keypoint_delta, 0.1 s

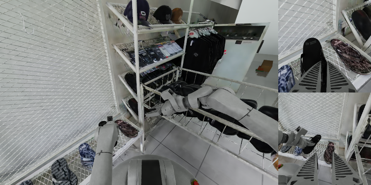R 48 475 551, -72 58 39, 48 0 88, 47. L -240 680 584, -26 73 64, 96 10 27, 15. Base. Camera 814, -2 51 86, 100 4 0

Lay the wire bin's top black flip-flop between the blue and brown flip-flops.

R500500500498500496502500504 L510518518477503488506508491 B500500500
